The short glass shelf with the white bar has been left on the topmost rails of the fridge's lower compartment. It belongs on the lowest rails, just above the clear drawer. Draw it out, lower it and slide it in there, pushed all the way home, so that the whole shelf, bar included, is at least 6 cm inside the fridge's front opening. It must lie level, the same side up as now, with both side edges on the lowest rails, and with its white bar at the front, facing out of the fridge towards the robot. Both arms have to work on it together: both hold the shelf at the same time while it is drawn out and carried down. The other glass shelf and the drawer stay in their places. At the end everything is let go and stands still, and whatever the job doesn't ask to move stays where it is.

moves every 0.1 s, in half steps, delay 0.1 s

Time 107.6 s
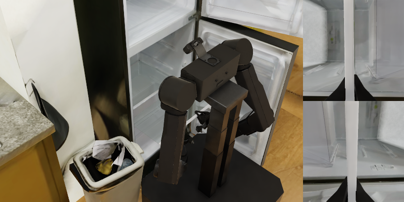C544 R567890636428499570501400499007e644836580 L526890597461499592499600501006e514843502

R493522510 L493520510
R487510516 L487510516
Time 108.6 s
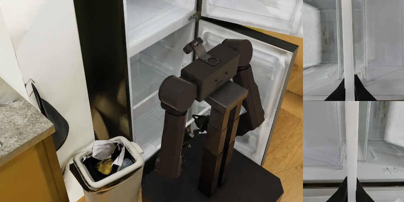C544 R564900639428500570500400499007e636842587 L523900600462499592497600500007e515846513

R490490516504502504494 L490488513
R493486513503504506494e499502510 L492486511
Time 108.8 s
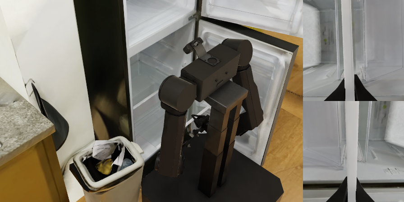C544 R563901640428500570500400499007e635842588 L522901601462499592497600500007e515847514

R493486513503502506494 L493484510
R492486511 L493484513
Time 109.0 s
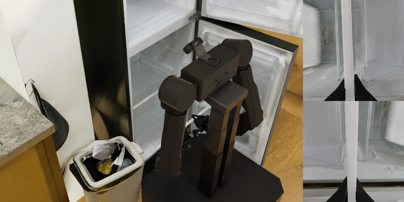C544 R563901640429500571500400500007e635842588 L522901600462499592497600500007e515847514

R489482511504500504494 L493484513
R492482511504500504494 L494484511
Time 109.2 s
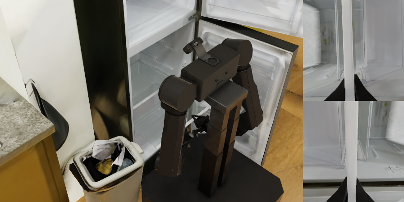C544 R563901640430500571500400500007e635843588 L522901601462499592497600500007e514847514

R494484508 L497486508
R497490506 L500490506
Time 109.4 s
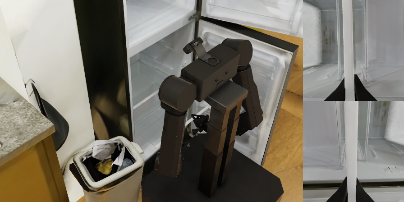C544 R563900641430499571501400500007e635843588 L521900601462498592497600501007e514847514

R497494503 L500496503
R496498501
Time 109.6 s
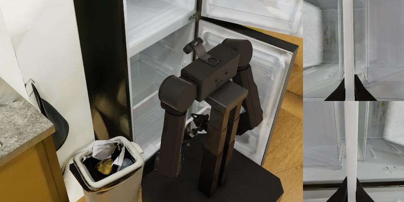C544 R563899641430498571502400499007e635843589 L521899602461497592497600502007e514847514

hold
hold
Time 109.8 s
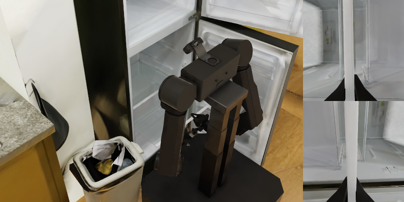C544 R562899641430498571502400499007e635843589 L521899602461497592497600502007e514847514

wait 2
R479508518 L482508518
R458516540 L460516540
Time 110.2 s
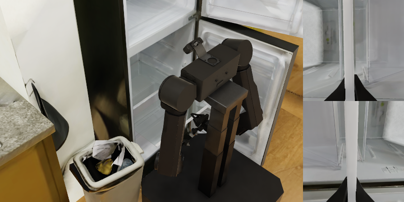C544 R562899642430498571502400499007e634843590 L521899602462496592497600503007e513847515

R463514537 L466516537
R466514537 L466516537
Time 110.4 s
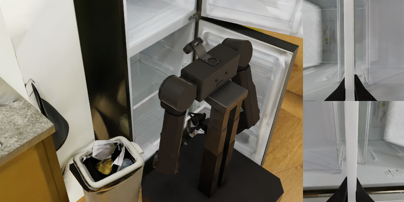C544 R557900646429496571503400498007e631844593 L516899606462495592496600503007e512847518

R469524534 L467526535
R465528535 L466526537
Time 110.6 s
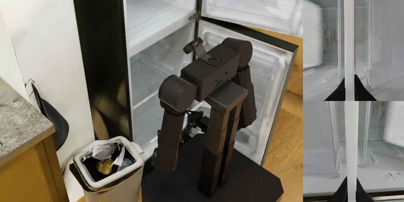C544 R554901649429496571503400498007e628846596 L513900610462495592496600504007e511847523

R453516544 L455516545
R453516547 L449514548496500499494
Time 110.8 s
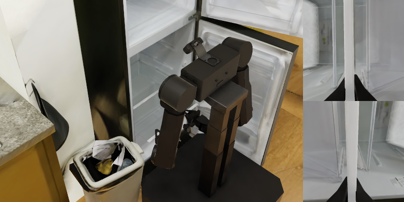C544 R550902654429496570503400497007e624847600 L509901614462496592496600503007e510847528

R462518541 L459516541
R458518542494502494494 L456514538494498497494
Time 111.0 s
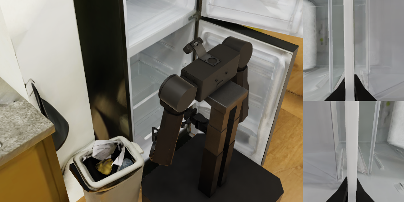C544 R546902659429496570503400497007e619848604 L505902619463497593497600503006e508847532

R456522544492502492494 L450518541494498494494
R460518540493502493494 L459516538494498494494
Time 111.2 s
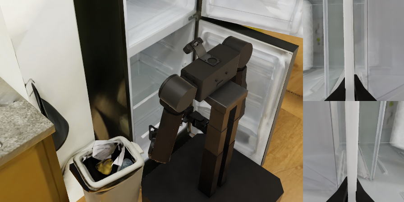C544 R541904663429498570501400498007e616848607 L501903623463499593499600501006e507846536

R465514538494502497494 L462510538
R466516534494502497494 L465512535
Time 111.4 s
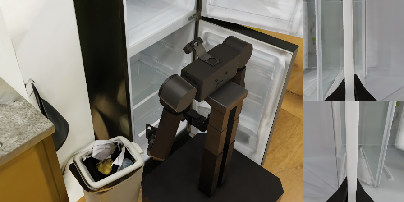C544 R537904667429500570499400500007e613849611 L497904627463500593500600500006e506846541

R480518520496502496524 L477514520496496499524
R492514506497502497524 L489510503496496499524e501498513
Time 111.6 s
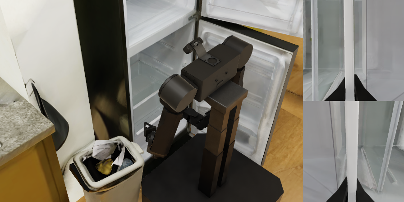C544 R534905670429501570499400500008e610849614 L494904631464500593500600500008e507845546

R503514492496502499519 L499510493496498499519
R506520486493502496500 L499518484494498497500
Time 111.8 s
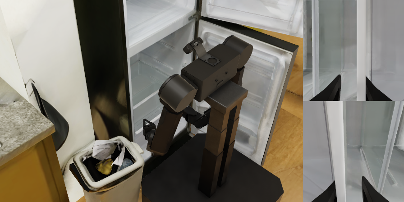C544 R533904672429500570500400499028e608848615 L493903632463499593500600501028e506845548

R506520486493502496500 L499518484496498499500
R506518486 L499516484
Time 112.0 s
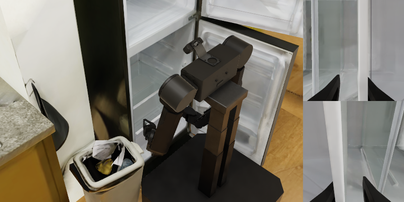C544 R533904672429500570499400500030e608848615 L493903632464499593500600501030e506845548

R507516487 L497516486496496499500
R525516472 L514516472496496499500
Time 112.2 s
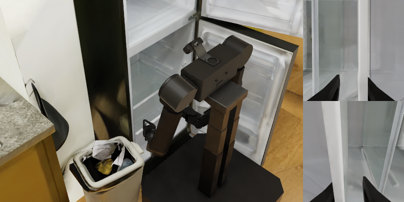C544 R533905671429501571499400500030e608849614 L493904632464500593500600501030e506845548

R541512459 L531514452
R550510442494500503500 L547510431496504496510
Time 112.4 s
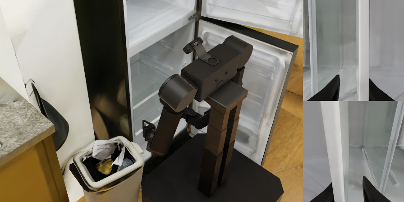C544 R535905669429501571499400501030e609849613 L493904630460500592500600500030e506845546

R545510438489500506500 L541508417494504494510
R530508453489502506500 L527498431499504496506
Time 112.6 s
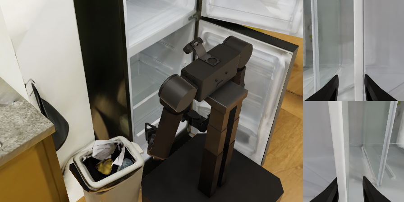C544 R540905664429501571501400502030e613849608 L497905624461502592501600498036e506846539

R501510451483500511500 L514482443496502493511
R483514449476500518500 L507466445493502490510
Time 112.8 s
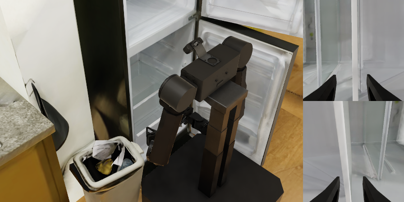C544 R542906660430502571504400507030e616849604 L498906617461505592503600495041e504846529

R475514446479498516500 L507454442497504492506
R462516439475498517484 L500454443494502492506
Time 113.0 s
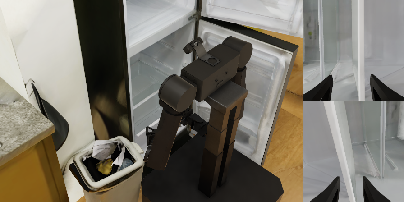C544 R540905657430501572512402513030e614849602 L498902612462508592505600493048e501844521

R458516438469500520484 L500440460494502489506
R449514441466498523491e472502477 L506448480500502492500
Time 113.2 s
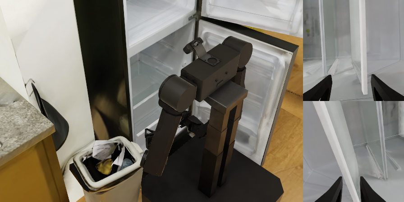C544 R537906653431501572520404521018e611849599 L497899607462513592507599489052e498841512

R448508450466498525500e472502486 L506474489
R449504477472492525500 L513502496
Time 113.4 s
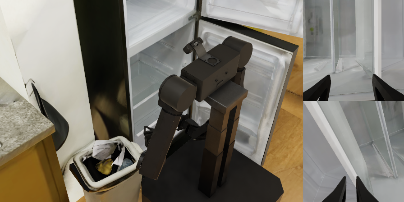C544 R532907648431504573529410532013e608849596 L495894606462513592508599490054e495839508

R458504500470498527500 L513506496
R452498520472500525500 L511506494
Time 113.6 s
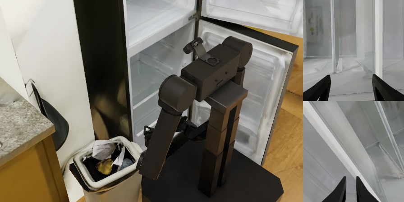C544 R529908646430506571536417542013e606849596 L495893606462513592509599490054e495839507

R453494535473502527500 L511506494
R453494544484500518500 L510506496
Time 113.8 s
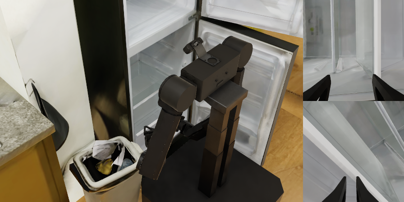C544 R525909647430507571543425550013e603850596 L496894605463513592509599490054e495839507

R450492547496500507500 L507504499
R463496531 L504502501
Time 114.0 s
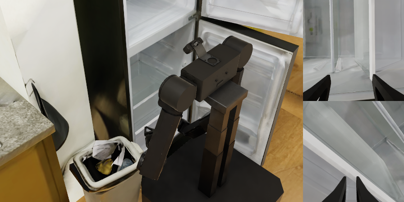C544 R521908652430506571547430553013e600850599 L497894605463513592509599489054e495839507

R469500523e473498538
R475508517e473498538
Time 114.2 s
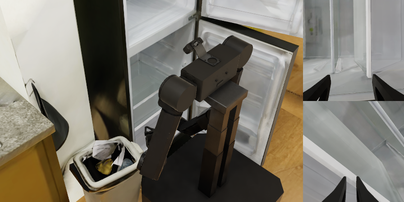C544 R518907655431505572549430552013e597850602 L497894605463513592510599490054e495839507

R467508516500492497500
R475506520
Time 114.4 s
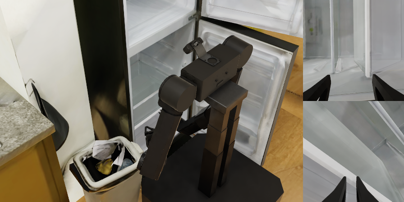C544 R515907656431505572550431553013e595849604 L497894605463513592510599490054e495839507

R484508518
R489508517
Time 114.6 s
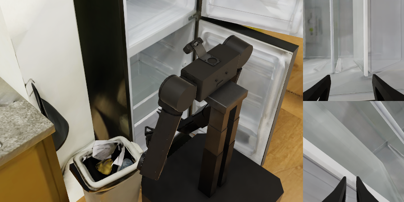C544 R513907658430504571549431553013e592849607 L497894605463513592510599489054e495839507

R494508511
R496508513
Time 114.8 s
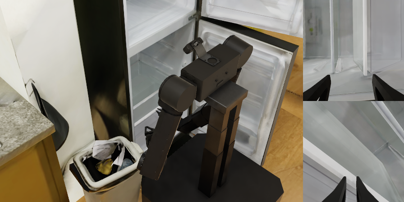C544 R512907659430504571549430553013e591849608 L497894605463513592510599489054e495839507

R494508514
R496508513
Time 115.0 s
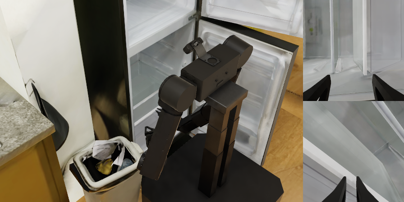C544 R511907659429504571549430553013e590849609 L497894605463513592510599489054e495839507

R496508513
R496506513e492496525
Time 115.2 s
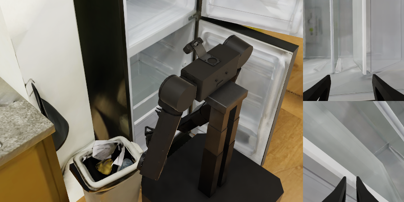C544 R511907660429504570548430553013e589849610 L497894605463513592510599490054e495839507

R496508513e492496525
R492504508
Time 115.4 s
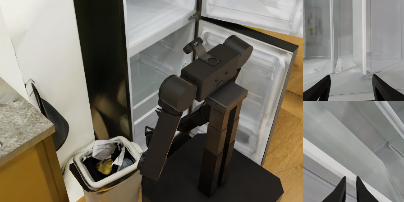C544 R511907660431504572550431553013e589848610 L497894605463513592510599490054e495839507

R492504508500494497500
R492502508
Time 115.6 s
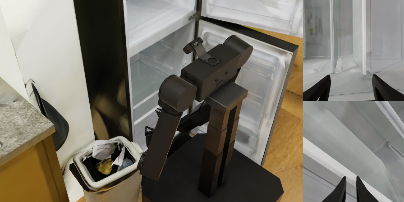C544 R511907660431504572550431552013e588848611 L497894605463513592510599490054e495839507

R492502508
R493502510
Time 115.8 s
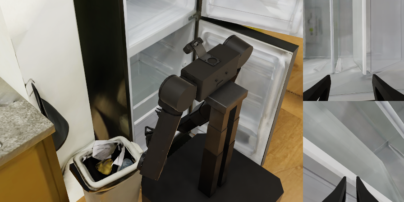C544 R511907660431504572550431552013e588848611 L497894605463513592510599490054e495839507

R494504508
R494504508
R493504507
R493504507
R493504507
R493504507
R494504508
R513502490
R531498472
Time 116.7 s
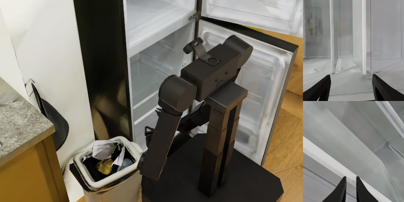C544 R511907660431505572550431553013e589848610 L497894605463513592510599490054e495839507

R551486463500496500512
R571488463500498497512
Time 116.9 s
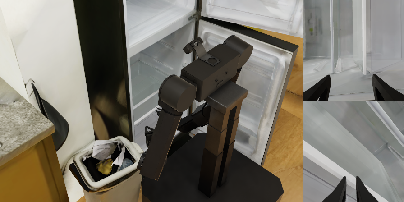C544 R512905658430505572550431553015e594849608 L497894605463513592510599490054e495839507

R571484475501496499508
R541484490
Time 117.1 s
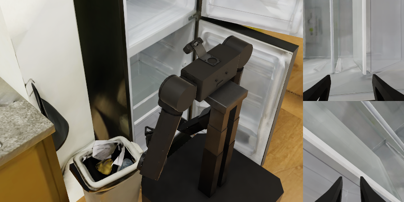C544 R519904654431506572550431553023e602850603 L497894605463513592510599490054e495839507

R547464493501496499531
R565448486500496497531
